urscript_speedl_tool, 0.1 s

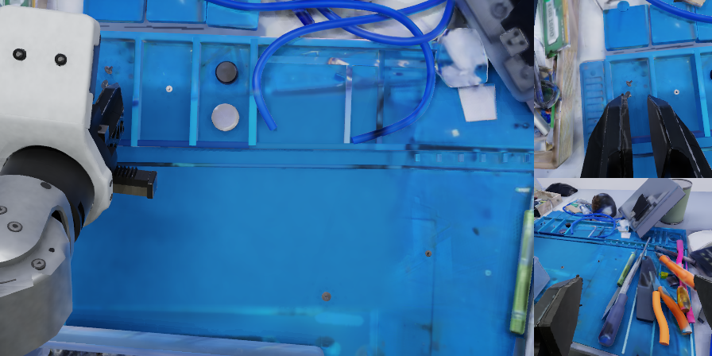R 208 363 -190, -24 28 93, 97 4 24, 80. L -117 457 61, 5 81 59, 99 3 -12, 13. Camera 497, -2 100 1, 100 2 0

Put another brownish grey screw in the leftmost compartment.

speedl(in_tool([0.000, 0.000, 0.000, 0.00, 0.00, 0.00]), a=5) # right
rq_move(0) # right
speedl(in_tool([-0.067, 0.099, -0.035, 0.04, -0.38, 0.06]), a=5) # left
rq_move(215) # left
